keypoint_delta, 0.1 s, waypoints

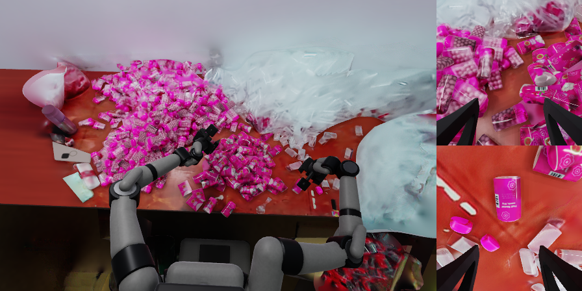R 405 1018 346, 0 100 0, -74 0 68, 60. L -30 975 532, 51 53 68, 71 19 -68, 63. Camera 1138, -1 90 44, 100 1 0

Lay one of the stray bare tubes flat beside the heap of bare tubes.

R501500500502500497495500503 L484530515472518518434540485
